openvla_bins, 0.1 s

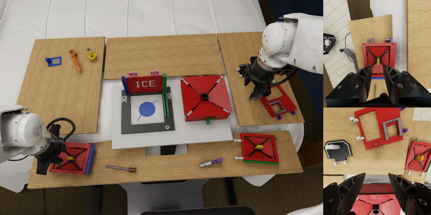R 309 -62 729, 1 44 90, 7 89 -44, 58. L -323 157 673, 0 44 90, 6 -90 44, 25. Camera 735, 0 -44 -90

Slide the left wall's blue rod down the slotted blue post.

128 128 128 128 128 128 179 128 131 134 128 129 129 77
